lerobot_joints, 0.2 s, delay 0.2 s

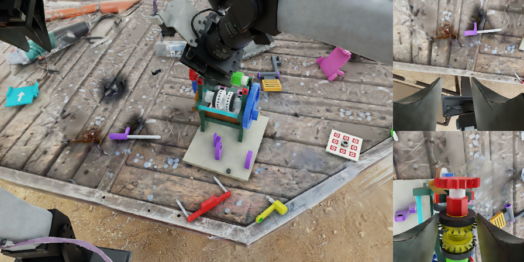R joints 45 115 107 -43 -3 -35, 368 61 182, 40 50 -77, 91 -24 32, 47. L joints 12 85 110 -87 6 9, 275 349 310, 48 1 -88, 3 -100 1, 38. Camera -82 1 558, 61 15 -78, 15 -99 -8
{"right_j1.pos": 45.5, "right_j2.pos": 114.5, "right_j3.pos": 107.4, "right_j4.pos": -43.0, "right_j5.pos": -3.1, "right_j6.pos": -34.5, "right_grip.pos": 54, "left_j1.pos": 12.5, "left_j2.pos": 85.2, "left_j3.pos": 110.2, "left_j4.pos": -86.6, "left_j5.pos": 5.6, "left_j6.pos": 9.2, "left_grip.pos": 43}

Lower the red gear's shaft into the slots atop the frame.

{"right_j1.pos": 45.2, "right_j2.pos": 113.4, "right_j3.pos": 106.3, "right_j4.pos": -42.9, "right_j5.pos": -3.4, "right_j6.pos": -34.9, "right_grip.pos": 2, "left_j1.pos": 12.5, "left_j2.pos": 85.2, "left_j3.pos": 110.2, "left_j4.pos": -86.6, "left_j5.pos": 5.6, "left_j6.pos": 9.2, "left_grip.pos": 43}
